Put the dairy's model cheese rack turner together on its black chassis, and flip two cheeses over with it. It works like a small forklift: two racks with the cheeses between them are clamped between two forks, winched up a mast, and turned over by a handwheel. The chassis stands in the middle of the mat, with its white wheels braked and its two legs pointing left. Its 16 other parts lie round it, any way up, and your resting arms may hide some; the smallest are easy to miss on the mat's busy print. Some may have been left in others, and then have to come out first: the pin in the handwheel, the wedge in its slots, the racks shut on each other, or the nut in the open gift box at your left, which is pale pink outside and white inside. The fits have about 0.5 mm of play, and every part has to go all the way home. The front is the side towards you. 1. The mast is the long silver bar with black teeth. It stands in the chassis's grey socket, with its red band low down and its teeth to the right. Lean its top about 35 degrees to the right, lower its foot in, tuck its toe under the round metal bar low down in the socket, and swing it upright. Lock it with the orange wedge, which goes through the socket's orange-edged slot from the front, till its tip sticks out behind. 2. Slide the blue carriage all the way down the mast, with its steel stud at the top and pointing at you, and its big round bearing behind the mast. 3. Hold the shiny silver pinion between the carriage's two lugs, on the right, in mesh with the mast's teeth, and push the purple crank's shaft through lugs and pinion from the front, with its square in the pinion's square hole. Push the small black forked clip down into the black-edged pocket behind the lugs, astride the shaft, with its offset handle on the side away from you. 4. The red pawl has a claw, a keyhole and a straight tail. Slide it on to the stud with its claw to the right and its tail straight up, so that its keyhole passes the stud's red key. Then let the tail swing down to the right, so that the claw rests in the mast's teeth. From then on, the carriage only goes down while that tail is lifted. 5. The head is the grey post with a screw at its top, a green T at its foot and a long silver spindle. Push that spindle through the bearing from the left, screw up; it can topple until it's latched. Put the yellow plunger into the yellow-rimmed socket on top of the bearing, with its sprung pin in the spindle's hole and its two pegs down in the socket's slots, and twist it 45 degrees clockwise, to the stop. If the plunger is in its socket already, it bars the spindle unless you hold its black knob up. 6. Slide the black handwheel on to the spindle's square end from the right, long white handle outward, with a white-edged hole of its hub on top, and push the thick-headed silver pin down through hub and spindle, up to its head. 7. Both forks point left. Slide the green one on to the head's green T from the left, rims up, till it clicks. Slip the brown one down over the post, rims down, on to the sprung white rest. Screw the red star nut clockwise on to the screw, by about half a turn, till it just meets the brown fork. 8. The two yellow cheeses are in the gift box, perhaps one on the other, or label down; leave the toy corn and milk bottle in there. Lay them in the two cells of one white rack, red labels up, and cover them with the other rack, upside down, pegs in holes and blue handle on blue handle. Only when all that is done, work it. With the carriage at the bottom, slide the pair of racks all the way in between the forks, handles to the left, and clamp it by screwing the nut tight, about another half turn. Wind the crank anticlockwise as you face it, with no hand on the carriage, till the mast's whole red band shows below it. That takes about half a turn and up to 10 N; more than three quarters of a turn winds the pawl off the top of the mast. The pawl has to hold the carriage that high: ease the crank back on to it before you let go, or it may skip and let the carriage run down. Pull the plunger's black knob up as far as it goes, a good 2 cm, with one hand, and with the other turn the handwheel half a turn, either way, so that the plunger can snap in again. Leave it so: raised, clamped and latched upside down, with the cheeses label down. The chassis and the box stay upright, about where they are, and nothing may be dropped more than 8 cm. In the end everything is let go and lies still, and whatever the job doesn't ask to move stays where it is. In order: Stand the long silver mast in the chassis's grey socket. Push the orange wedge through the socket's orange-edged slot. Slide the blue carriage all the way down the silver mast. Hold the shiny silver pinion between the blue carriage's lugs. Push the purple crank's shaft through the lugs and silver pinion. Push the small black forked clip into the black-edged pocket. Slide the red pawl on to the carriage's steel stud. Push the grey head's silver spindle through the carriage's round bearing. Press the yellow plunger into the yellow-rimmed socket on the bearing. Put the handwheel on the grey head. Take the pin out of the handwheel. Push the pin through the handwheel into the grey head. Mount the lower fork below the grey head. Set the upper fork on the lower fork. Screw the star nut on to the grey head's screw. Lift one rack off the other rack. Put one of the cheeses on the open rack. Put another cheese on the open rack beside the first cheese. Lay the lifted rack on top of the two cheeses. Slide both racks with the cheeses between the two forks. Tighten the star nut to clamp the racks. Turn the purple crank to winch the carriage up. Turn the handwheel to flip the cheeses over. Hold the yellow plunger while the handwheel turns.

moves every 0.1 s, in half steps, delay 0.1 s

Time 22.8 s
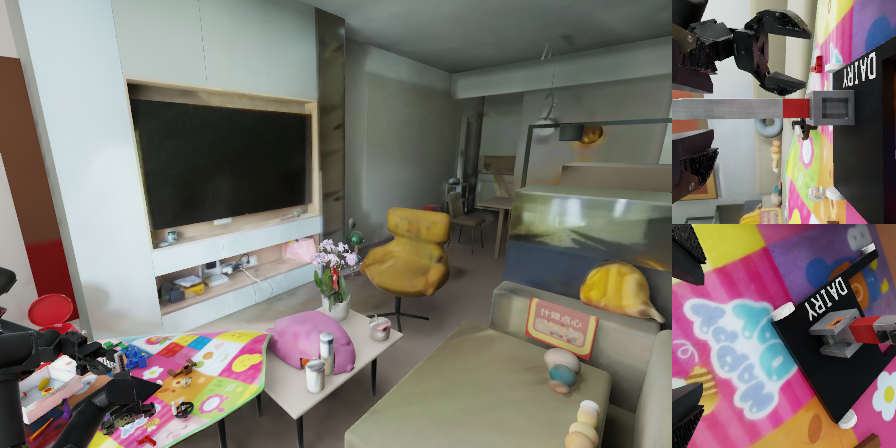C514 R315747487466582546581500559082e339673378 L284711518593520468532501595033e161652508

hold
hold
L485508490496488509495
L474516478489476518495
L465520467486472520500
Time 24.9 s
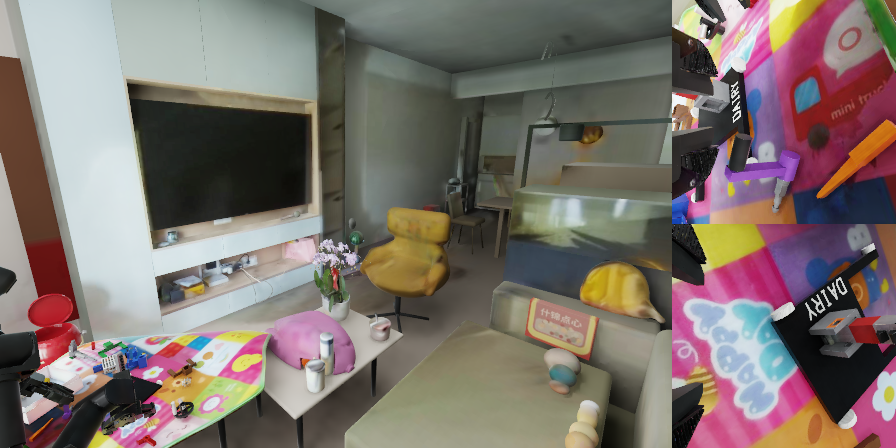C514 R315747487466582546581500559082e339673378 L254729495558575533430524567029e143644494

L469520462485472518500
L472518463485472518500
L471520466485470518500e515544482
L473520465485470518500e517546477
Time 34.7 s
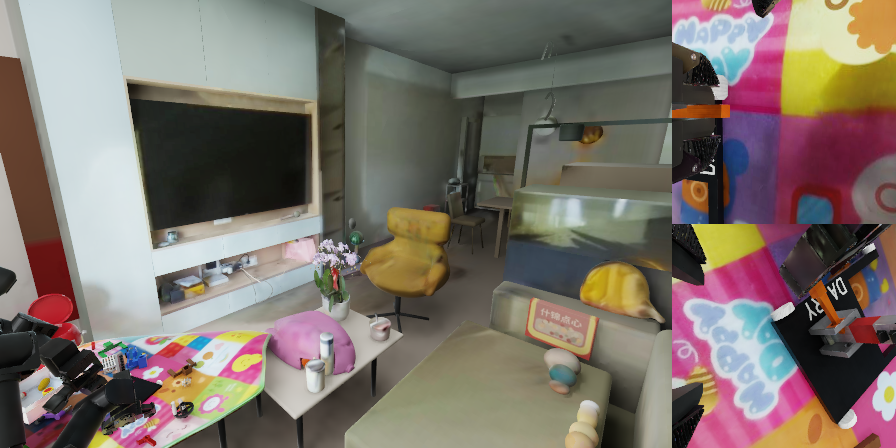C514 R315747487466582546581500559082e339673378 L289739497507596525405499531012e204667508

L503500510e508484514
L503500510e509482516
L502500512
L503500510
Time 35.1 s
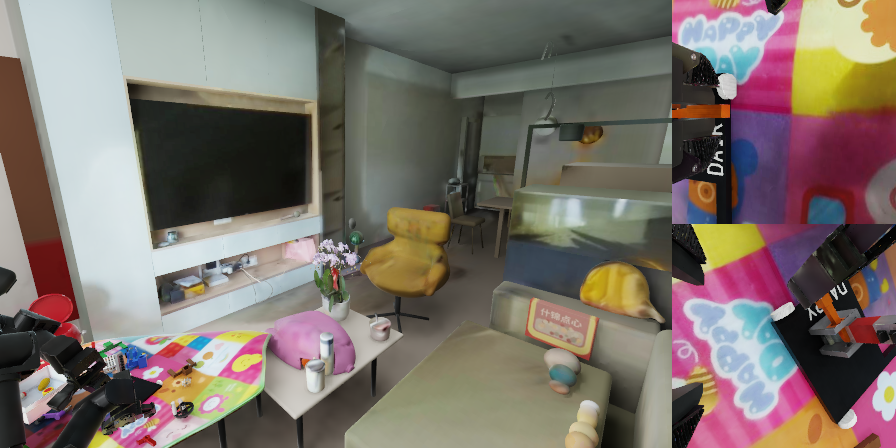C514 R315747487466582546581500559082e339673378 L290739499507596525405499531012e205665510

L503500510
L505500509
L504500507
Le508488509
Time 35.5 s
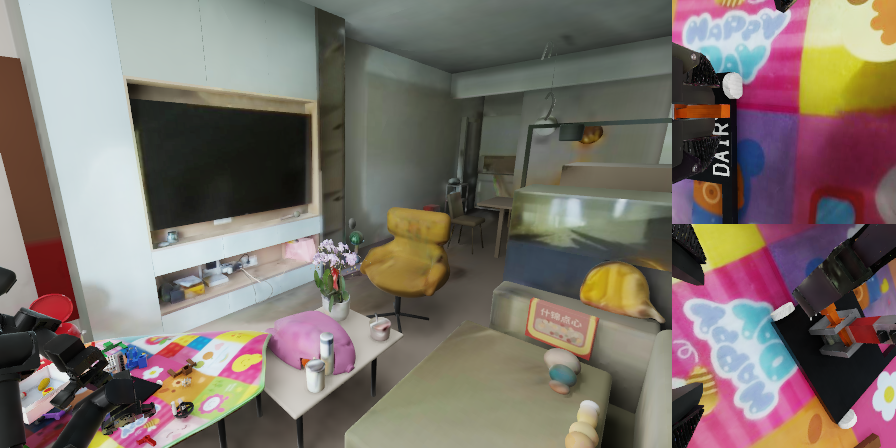C514 R315747487466582546581500559082e339673378 L291739501507596525405499531012e205664511

Le507490508
hold
hold
hold
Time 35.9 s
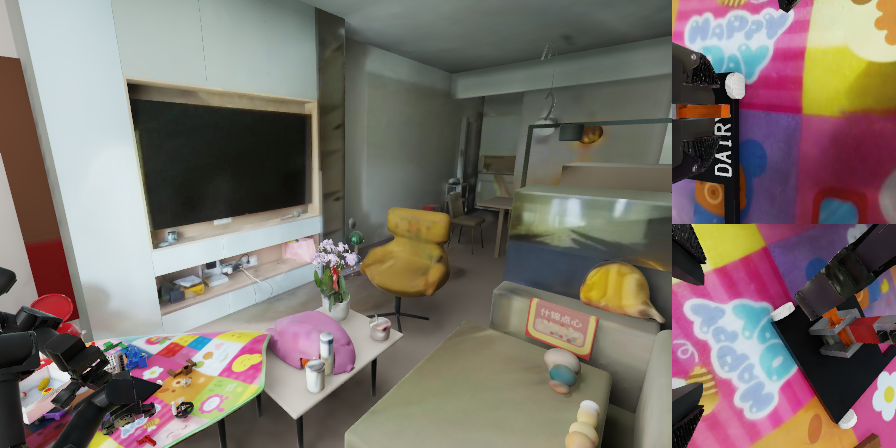C514 R315747487466582546581500559082e339673378 L291739501507596525405499530012e206663512

L502500503
L503500510
L503500510
L503500510
L503500510
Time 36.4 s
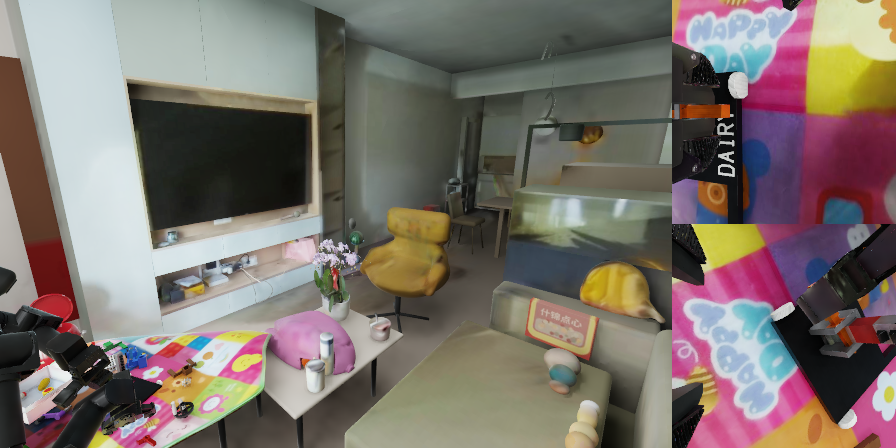C514 R315747487466582546581500559082e339673378 L291739503507596525405499531012e206662512

L504500511e509486511
L502500508e508486509
L504500507
L502500499
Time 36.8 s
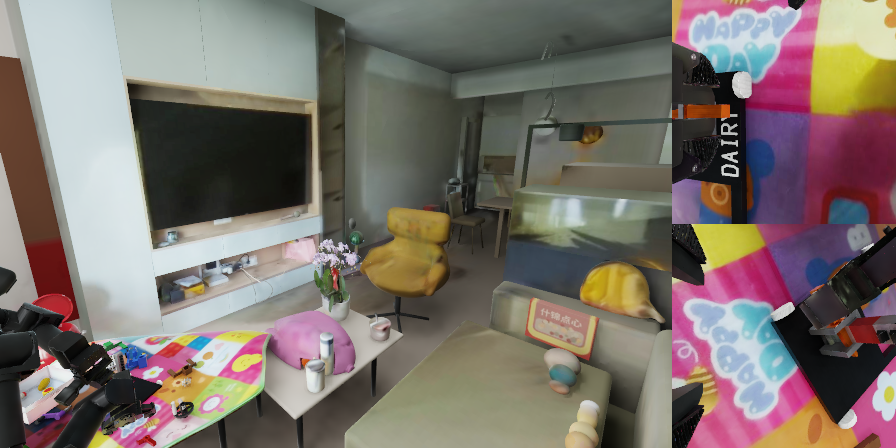C514 R315747487466582546581500559082e339673378 L291739504507597525405499531012e207661513

L500500496
L500500496
L500500496
L500500496
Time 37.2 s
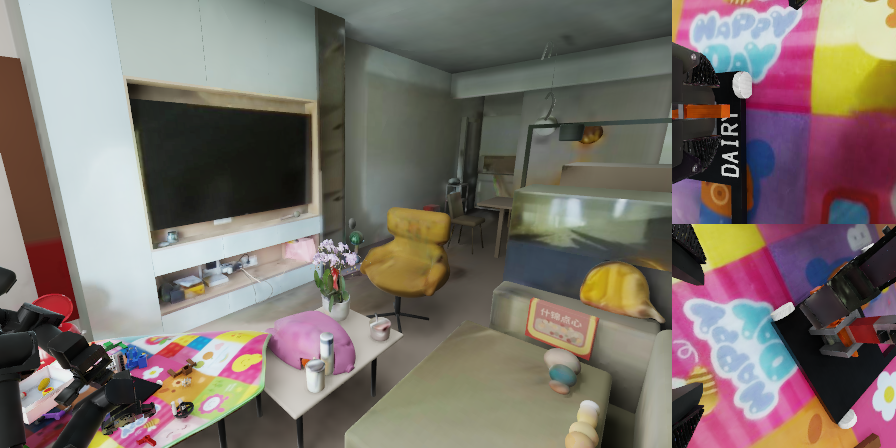C514 R315747487466582546581500559082e339673378 L291739503507596526405499530011e207661513

L500500496
L500500496
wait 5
L501500502500500500514
L501500502500500500512
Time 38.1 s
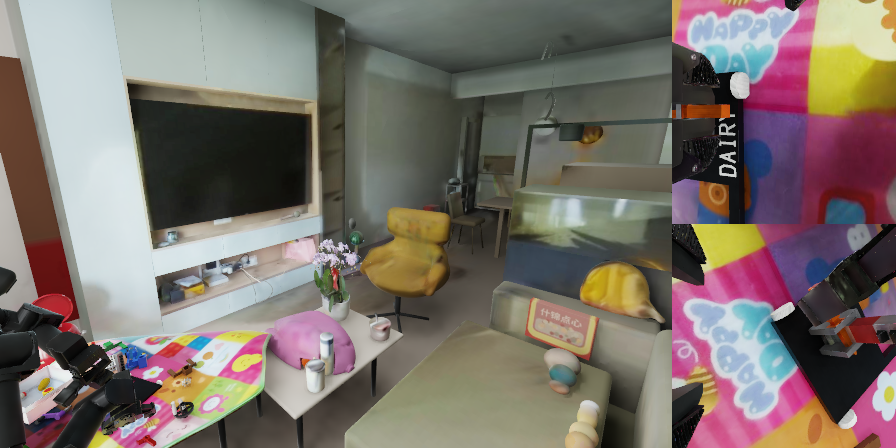C514 R315747487466582546581500559082e339673378 L291739503507596525405499531012e207661513

L501500502500500500510
hold
hold
hold
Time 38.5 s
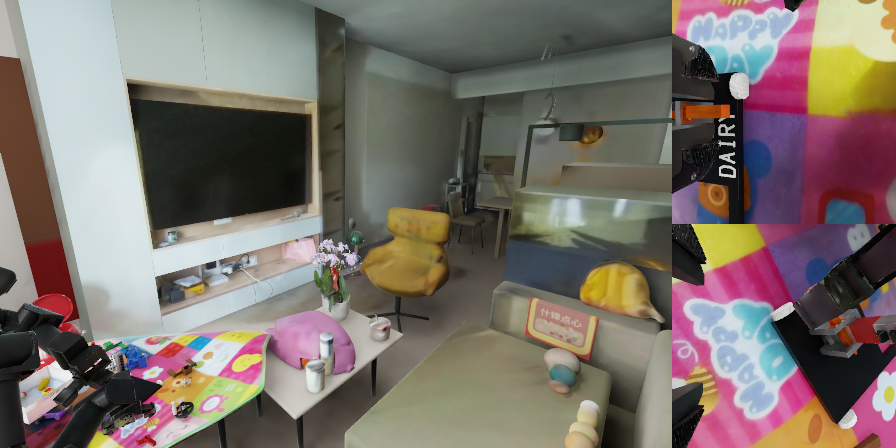C514 R315747487466582546581500559082e339673378 L291739503507596525405499531022e207661513

hold
L498478497
L497456490
L498446488
L496446489
L497468495
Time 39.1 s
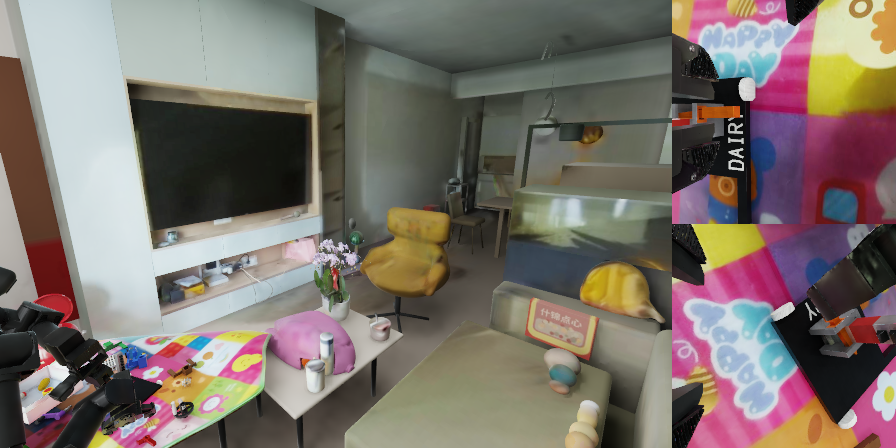C514 R315747487466582546581500559082e339673378 L291730500507597525405499531022e207659515

L498490501e503486510
L497500502e504488507
hold
hold
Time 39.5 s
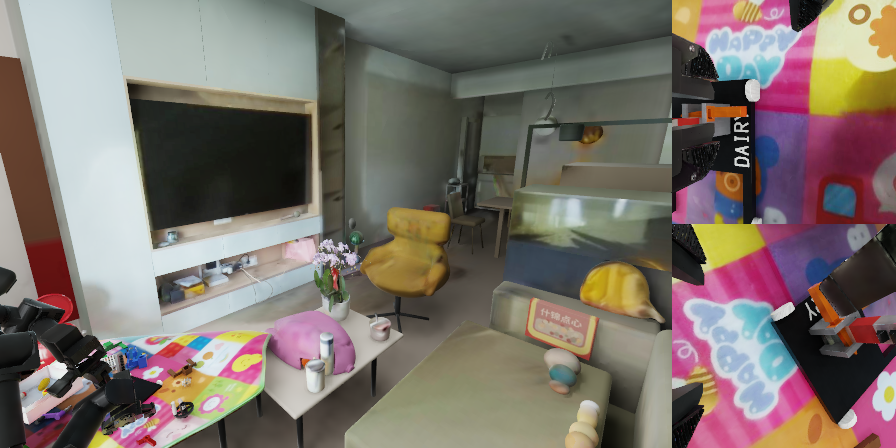C514 R315747487466582546581500559082e339673378 L291728500507596525405499531022e206657516

hold
L473492513
L449486527
L438480540
L462486526
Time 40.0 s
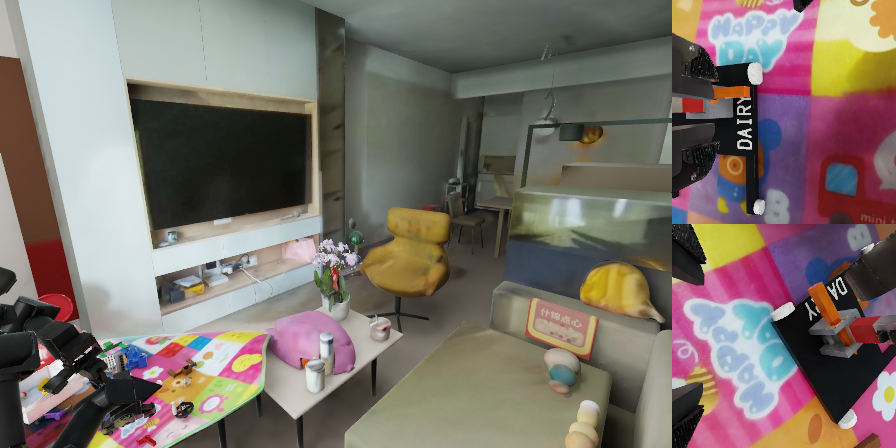C514 R315747487466582546581500559082e339673378 L282726504507597525405499531022e199654518

L466490533500496500500e466466517
L457488543500494500500e457460517
L450488554503492501500
L464496557498488501500
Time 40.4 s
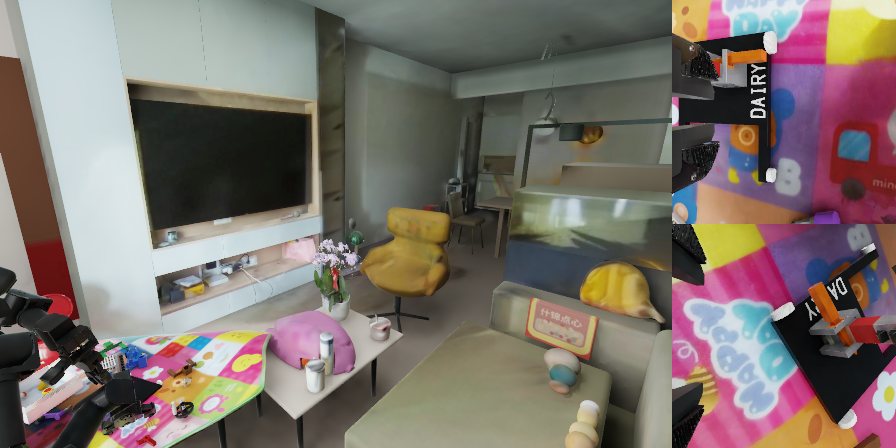C514 R315747487466582546581500559082e339673378 L274724512506597525404499528022e190649521

L473502566497482499500
L478502575499480498500
L480498571497478499500
L487494574496476500500
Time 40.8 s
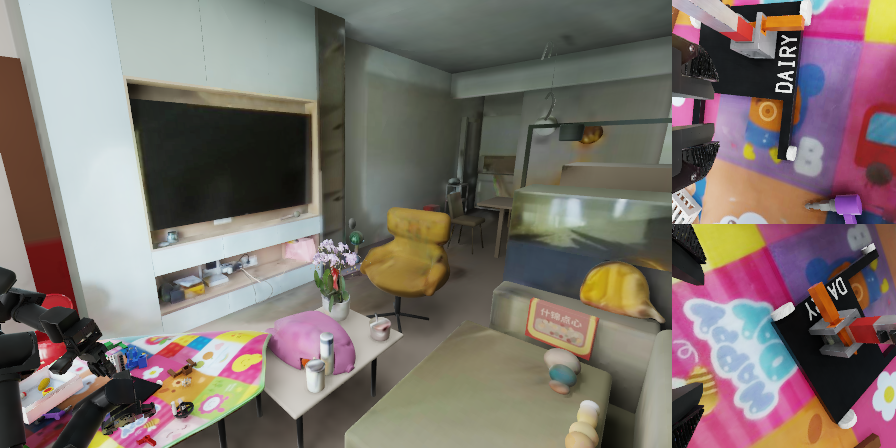C514 R315747487466582546581500559082e339673378 L269725525503597523401500515022e184646521

L491492574497476499500
L494490575497474499516
L496488574496470498516
L501486566496474498512
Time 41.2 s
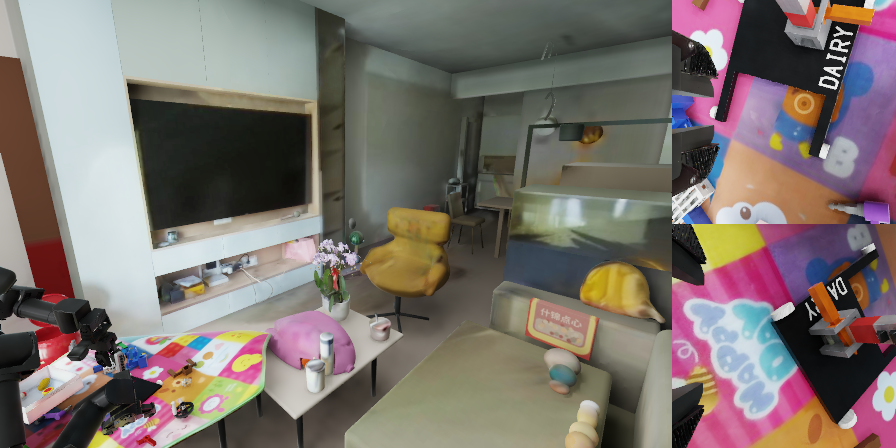C514 R315747487466582546581500559082e339673378 L268723539499598520400500496033e184644522

L506498563497476499505
L511510568497474499500
L512512562497474499500
L511518560496474500500
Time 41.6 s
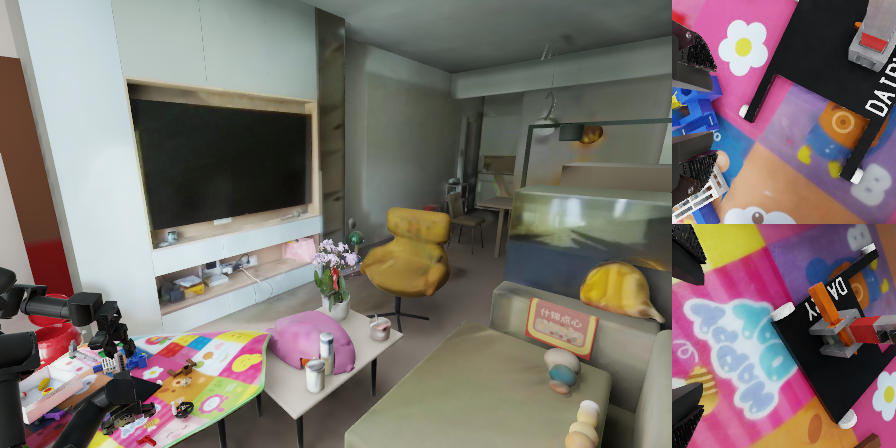C514 R315747487466582546581500559082e339673378 L269725552496598517403500478037e189644523

L514524561495474498500
L513524559496476498500
L508516535497486499500
L506516527498490501500
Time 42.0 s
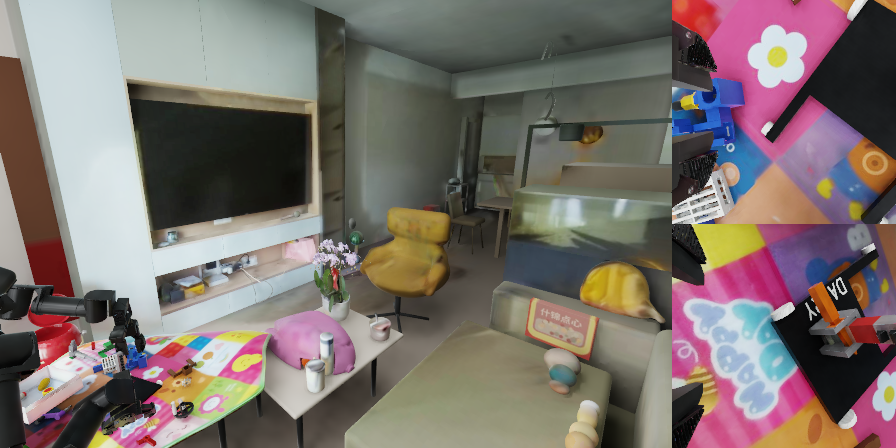C514 R315747487466582546581500559082e339673378 L271729563495599514407500463037e197645523

L505516529497488499500
L504514528497488499500
L504512523500490500500
L505510518500492500500
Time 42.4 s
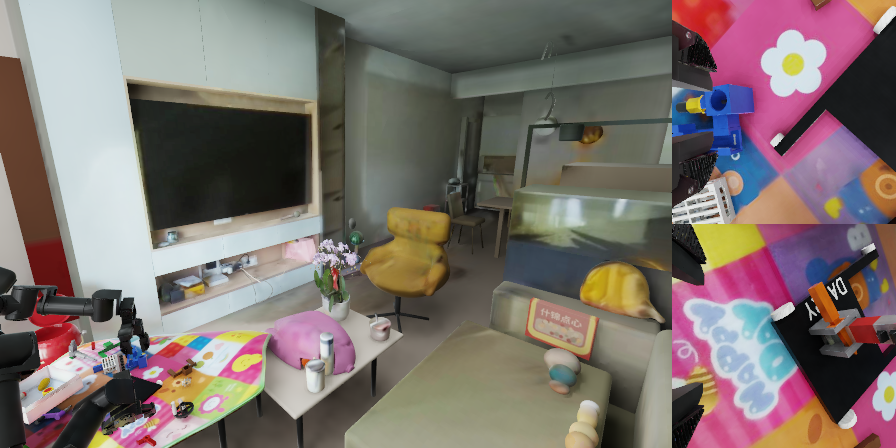C514 R315747487466582546581500559082e339673378 L272732568493599513410500456037e201645523

L503508514497494499500
L502506512497494499500
L501504511
L505504509500496500500
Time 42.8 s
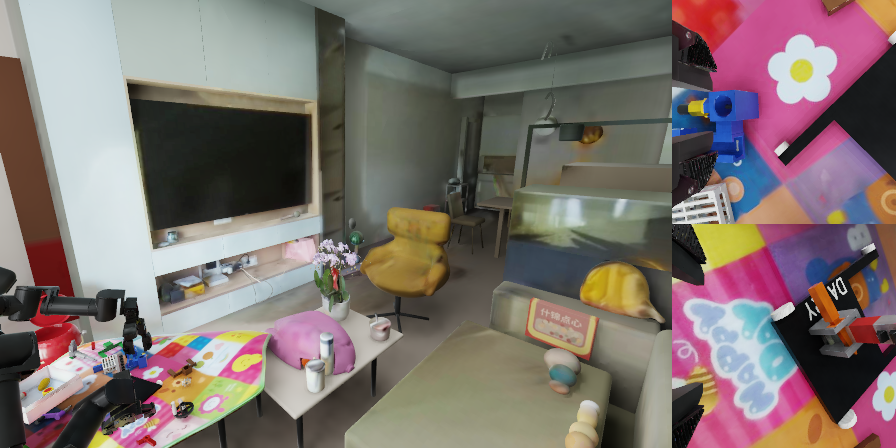C514 R315747487466582546581500559082e339673378 L272733571493599511412499453037e205646523

L503504510
L504504511499496498500
L502502508
L502498503
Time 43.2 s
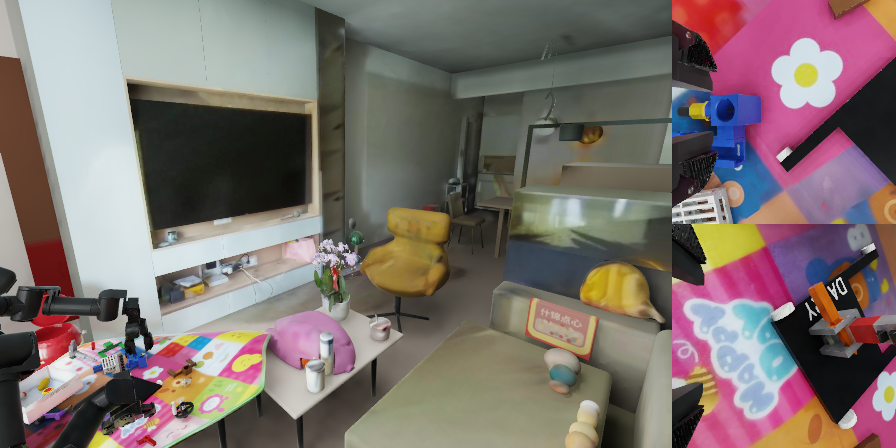C514 R315747487466582546581500559082e339673378 L272734572493599510413499451037e206646522

L503498501
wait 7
L498514501
L497530502
L494548501
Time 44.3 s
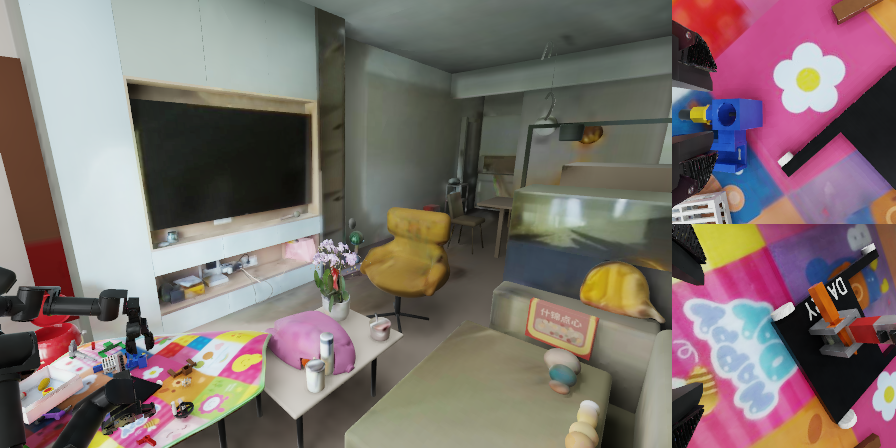C514 R315747487466582546581500559082e339673378 L273736573494599511413500450037e208646522

L492554502
L493536499
L500500500
L500500500500500500500
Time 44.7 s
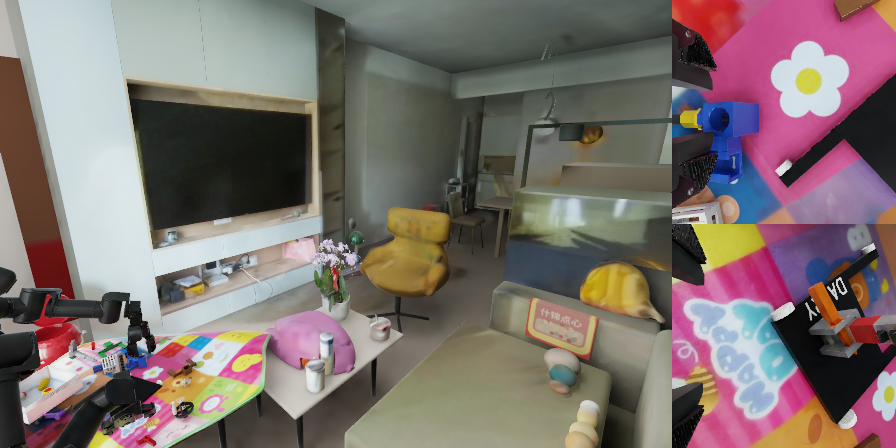C514 R315747487466582546581500559082e339673378 L274738574495599511413501451039e210647521

L496504500
L495502496
hold
L496500500
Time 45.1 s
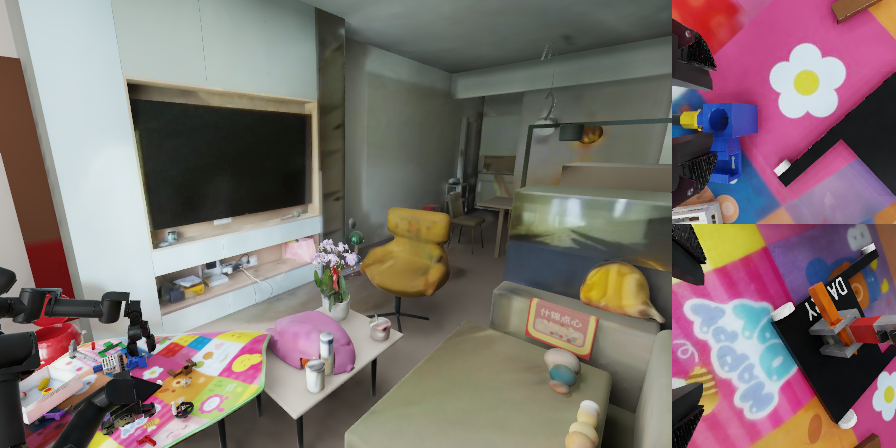C514 R315747487466582546581500559082e339673378 L274738574495599511413501451039e209647521

L496500500
L496492498501500502511
L499484494501500502511
L504486475501500502509
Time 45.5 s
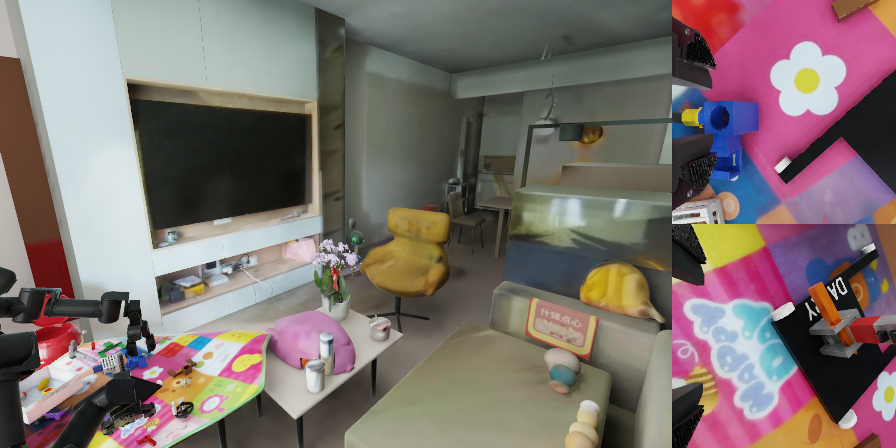C514 R315747487466582546581500559082e339673378 L274737573494599511413500451046e208647521

L506492458
L505512468
L499526489
L497530502
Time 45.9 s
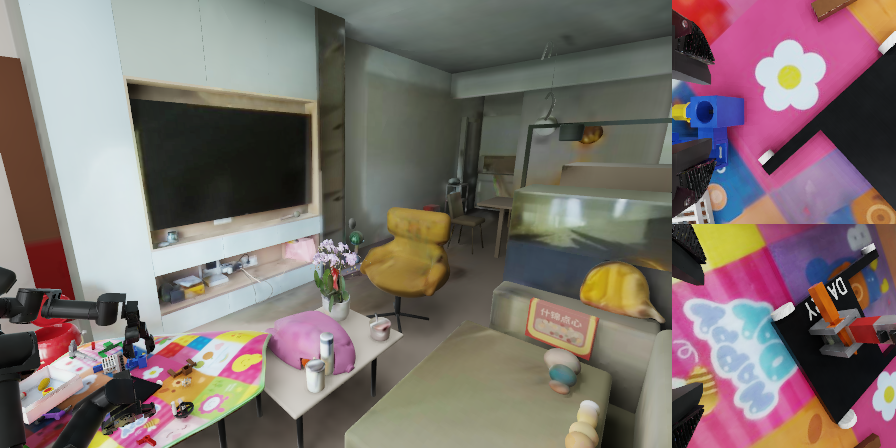C514 R315747487466582546581500559082e339673378 L274738568494599511413500450049e206648521

L497530499
L497530499
L497530499
L499518498499502503460
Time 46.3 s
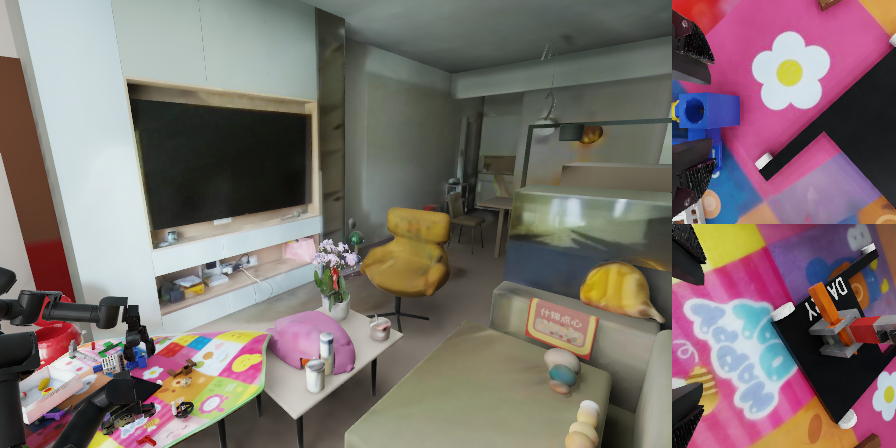C514 R315747487466582546581500559082e339673378 L274743569494599511413500450049e208650520

L498508497499502503460
L501502497500500500460
L499502498500500500470
L499502498500500500469
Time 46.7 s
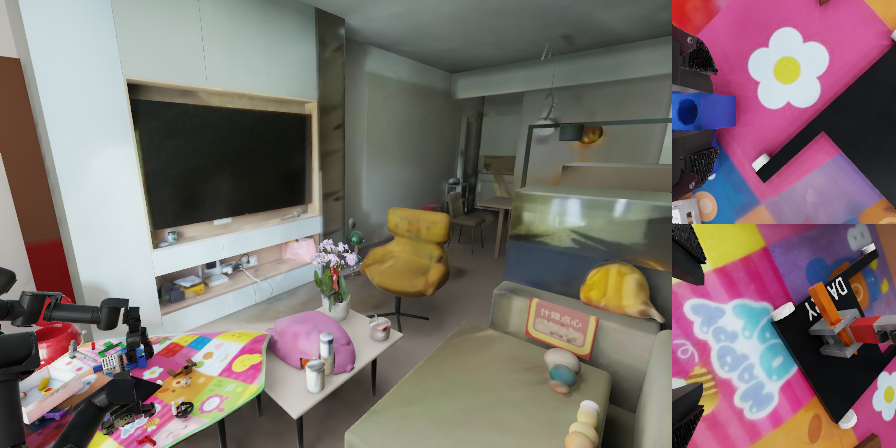C514 R315747487466582546581500559082e339673378 L274744568493599511413500451032e209650520

L500502500500500500469
L500482500
L500462500
L502446503
L503444505
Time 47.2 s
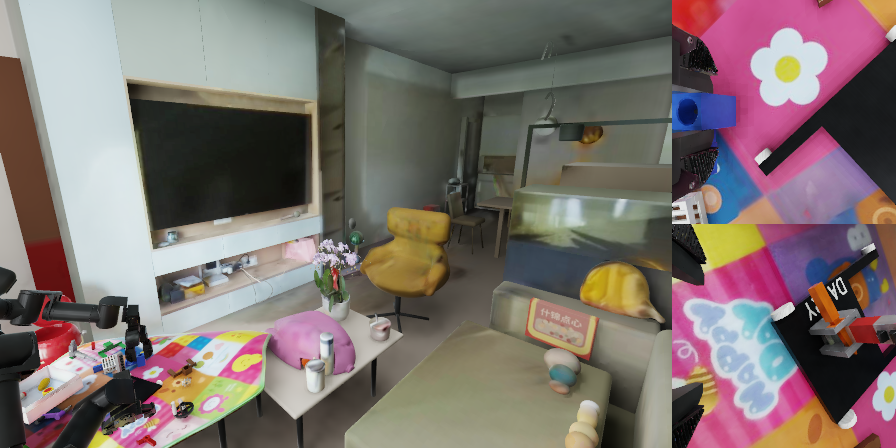C514 R315747487466582546581500559082e339673378 L273738568493599511413499451032e207649521

L502468503
L504488502
hold
hold
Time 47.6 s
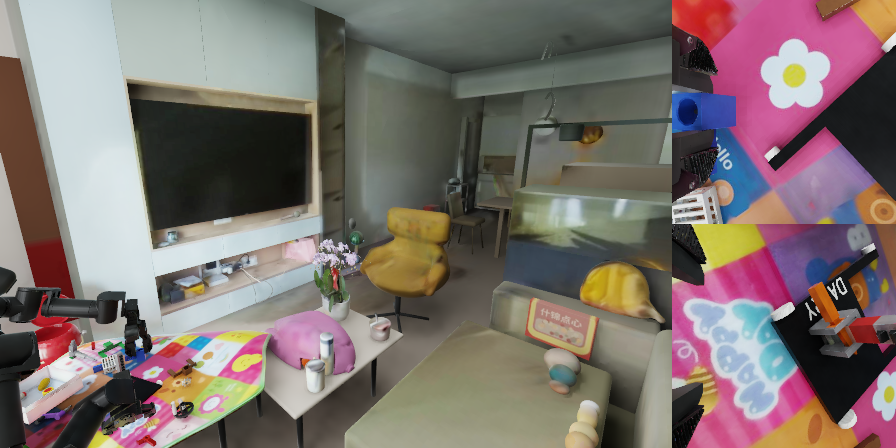C514 R315747487466582546581500559082e339673378 L274734569493599511413500451032e204646522

L504468491491500489490
L509440483482500476490
L504446495486500480490
L506446494486500480490
L511436480481502474490
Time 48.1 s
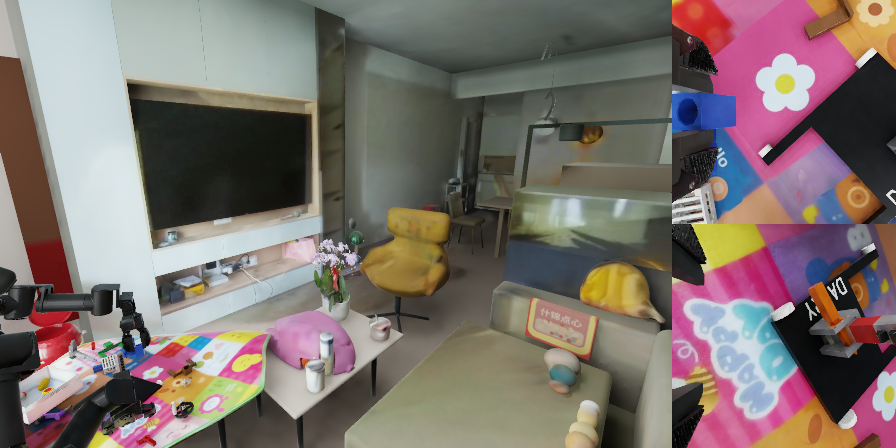C514 R315747487466582546581500559082e339673378 L275724565508600499413506451032e197644523

L505448493486500480490
L504450491486500480490
L510440481481502474490
L504450491486500480490
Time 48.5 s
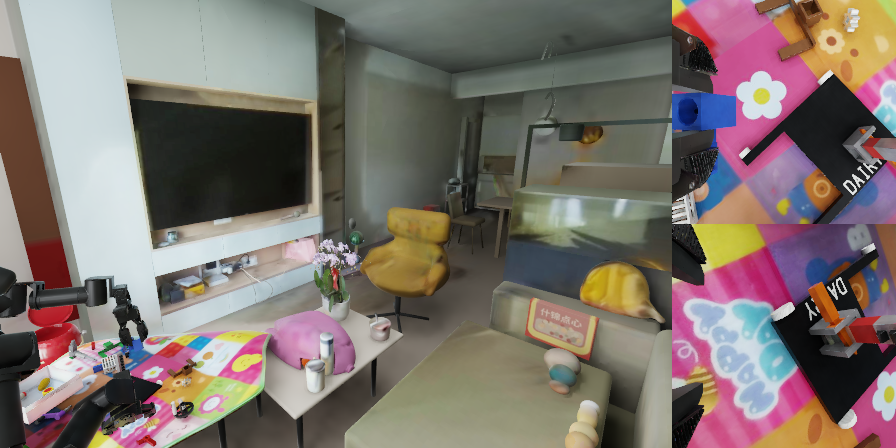C514 R315747487466582546581500559082e339673378 L277712562524596487414515450032e190642524

L503450489485500481490
L509438479480502477490
L505450493487500482490
L504452491486500480490e484510493
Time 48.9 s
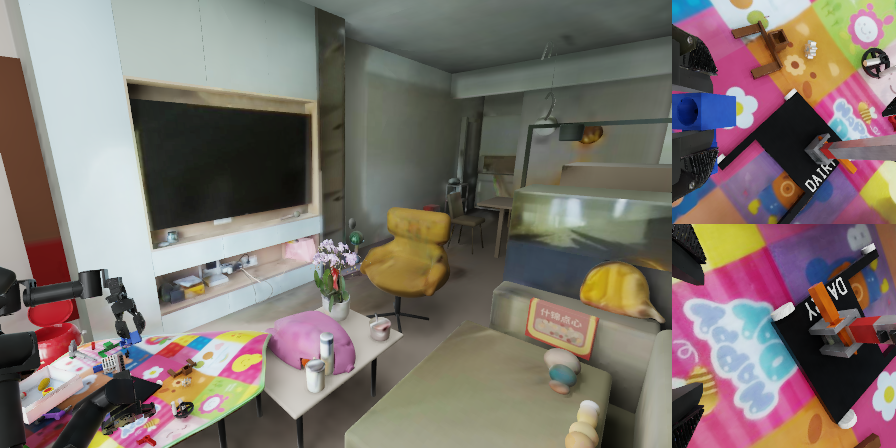C514 R315747487466582546581500559082e339673378 L278702560537590477417521449032e186642523

L505440481479500475490e483514491
L504452491485498481490
L506456490484496479490
L508446477475496475490
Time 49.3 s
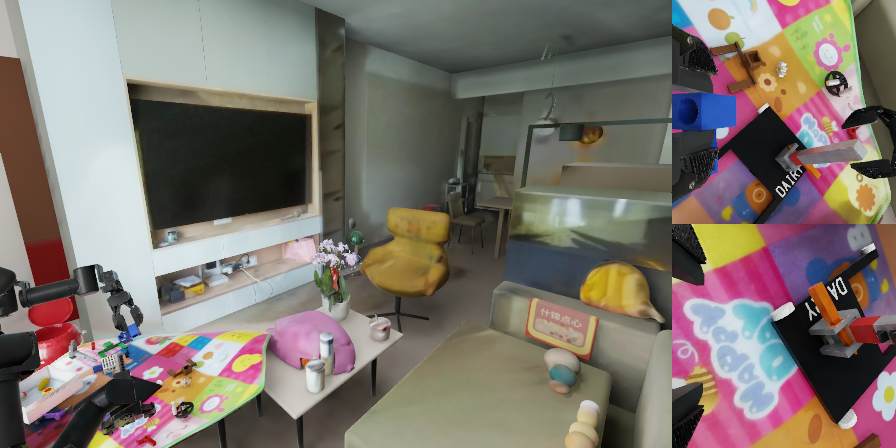C514 R315747487466582546581500559082e339673378 L280691556550580466421527446032e182643522

L506444478470490476490
L508450477471488477490
R495478503506500515473 L507456475469488478490
R490456506513500532473 L509456474469488478490
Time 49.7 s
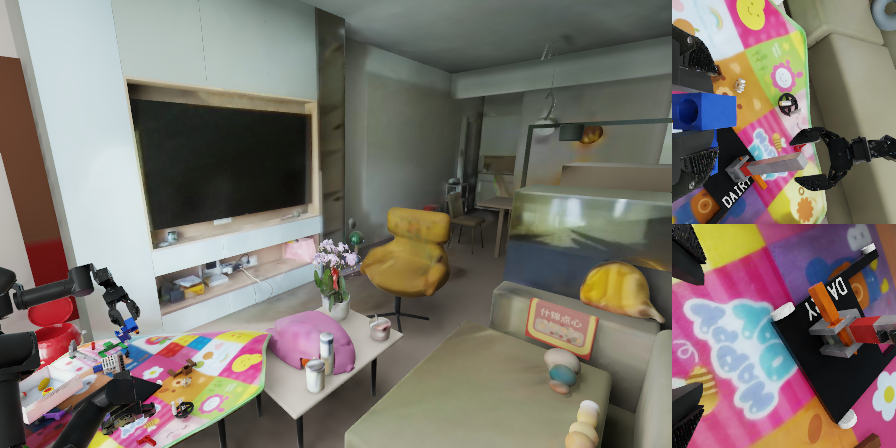C514 R313745487462579547580503560080e339673377 L281681551565561455430526434032e178645520

R497450506515502535476 L509456474469488478490
R498450505514504533488 L508454473469488478490
R499450507514504533500 L506456474468486479490
R497450506514502533500 L506456474468488479490
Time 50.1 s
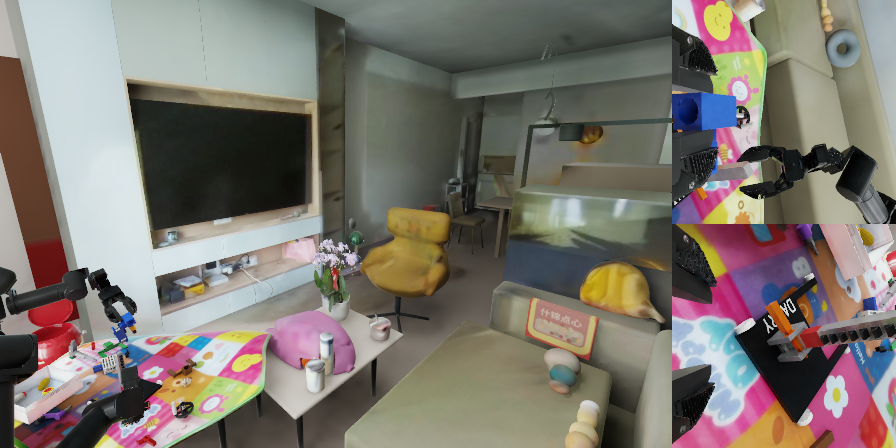C514 R311734489443561555578517561056e336672372 L283671546578539450440520422032e173649516

R497452506514502533500 L506462474469488481490
R495450507515502535500 L506464474469488481490
R497452506514504536500 L505470472468490479490e483534470
R495452507513504534500 L506476474466490480490e486538467
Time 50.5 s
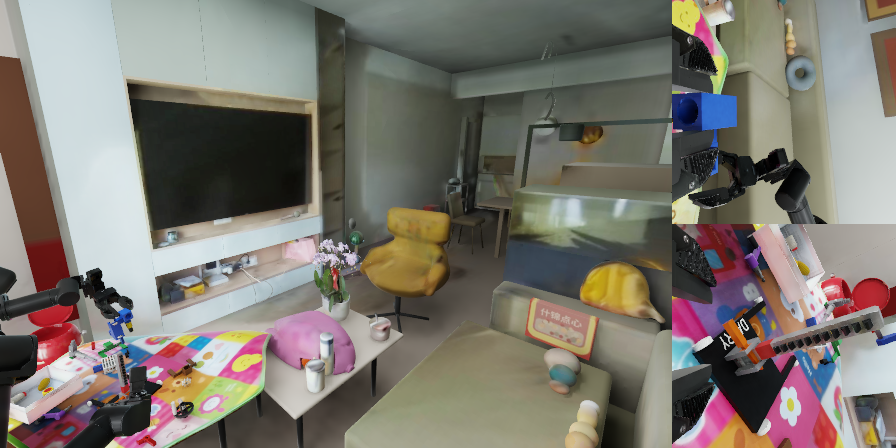C514 R309722490430537561572530563056e332674372 L284663541586516451449509414032e169653511

R495450507514502533500 L508478473466490480490
R493448508515502535500 L508476473466490480490
R494450510515502535500 L505476472466490480490
R493450508515502535500 L505478472467490482490
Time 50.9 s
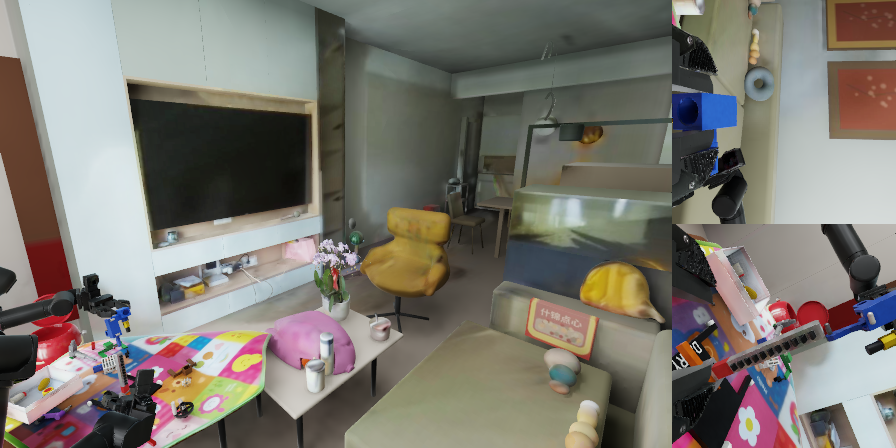C514 R306711492424511564562541567056e326677373 L286658535590491457456494410032e166659505

R494448510515502535500 L506480474467490482490
R493448508515502535500 L505482472466490480490
R493448508515502535500 L506492469469488478490
R493448508515502535500 L506502469471484477490
